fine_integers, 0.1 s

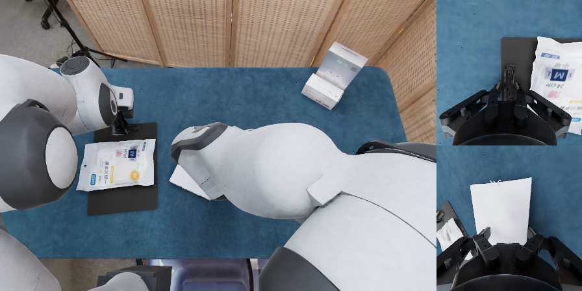R 399 17 29, 14 32 -94, -36 -86 -35, 85. L 540 340 21, 0 -1 -100, -99 -13 0, 31. Camera 146 -12 837, 38 1 -93, 3 -100 0
39903,1654,2931,-27356,5529,-1048,8494,54011,33995,2141,23510,-20678,72,3129

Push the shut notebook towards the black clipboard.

40229,1719,2597,-27410,5566,-1116,8468,52924,33437,2267,23408,-20947,-28,5045
